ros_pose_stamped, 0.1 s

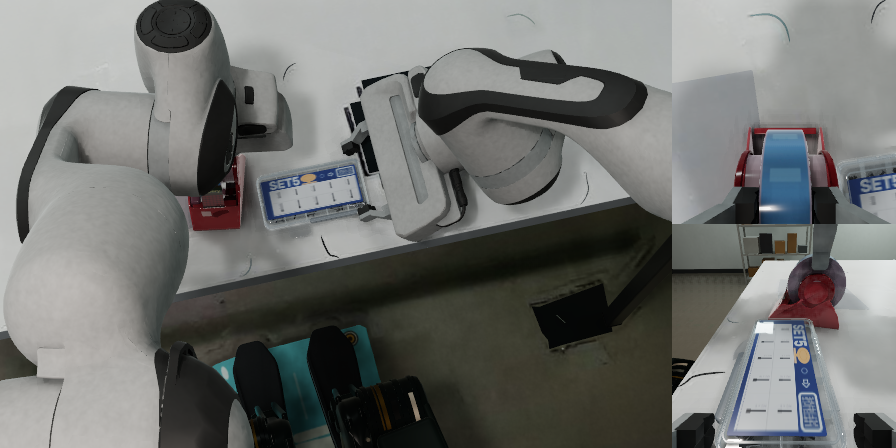R 637 -75 22, 1 82 -57, 100 -1 0, 77. L 682 98 80, 0 0 -100, -18 -98 -1, 28. Camera 152 69 1157, 36 -8 -93, -23 -97 0
right_pose: {position: {x: 0.6365, y: -0.0750, z: 0.0224}, orientation: {x: -0.631, y: -0.623, z: -0.327, w: 0.327}}
right_gripper: {position: 0.0772}
left_pose: {position: {x: 0.6823, y: 0.0978, z: 0.0802}, orientation: {x: -0.996, y: 0.088, z: -0.002, w: 0.002}}
left_gripper: {position: 0.0279}

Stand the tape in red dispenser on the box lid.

right_pose: {position: {x: 0.6352, y: -0.0751, z: 0.0223}, orientation: {x: -0.632, y: -0.623, z: -0.327, w: 0.326}}
right_gripper: {position: 0.0774}
left_pose: {position: {x: 0.6812, y: 0.0977, z: 0.0861}, orientation: {x: -0.996, y: 0.084, z: -0.002, w: 0.002}}
left_gripper: {position: 0.0219}
